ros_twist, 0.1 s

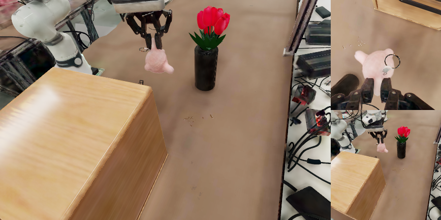R 535 -40 316, -2 4 -100, -95 -33 1, 11. Camera 846 -529 652, -36 56 -75, 90 42 -12

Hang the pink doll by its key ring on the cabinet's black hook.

twist: {linear: {x: 0.036, y: -0.116, z: 0.032}, angular: {x: -0.02, y: 0.07, z: 0.17}}
gripper: {position: 0.000}
